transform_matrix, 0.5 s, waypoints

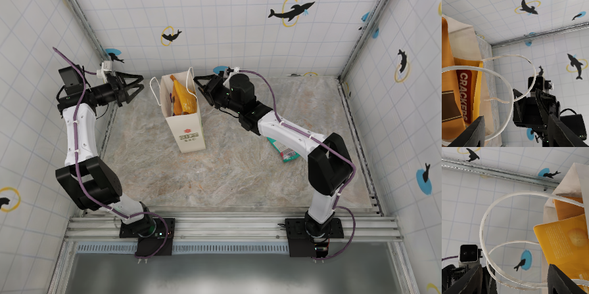R 410 97 336, 61 79 -9, 9 -18 -98, 44. L 391 287 365, 54 -83 -15, -12 -26 96, 44. Camera -174 0 943, 49 3 -87, 1 -100 -3
right matrix: 0.786 0.093 0.612 0.410 -0.590 -0.183 0.786 0.097 0.185 -0.979 -0.089 0.336; gripper: 0.044
left matrix: 0.832 -0.124 0.541 0.391 0.499 -0.258 -0.827 0.287 0.242 0.958 -0.153 0.365; gripper: 0.044

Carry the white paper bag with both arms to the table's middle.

right matrix: 0.743 0.137 0.656 0.420 -0.647 -0.107 0.755 0.101 0.174 -0.985 0.009 0.360
left matrix: 0.832 -0.125 0.541 0.391 0.499 -0.259 -0.827 0.287 0.244 0.958 -0.153 0.365
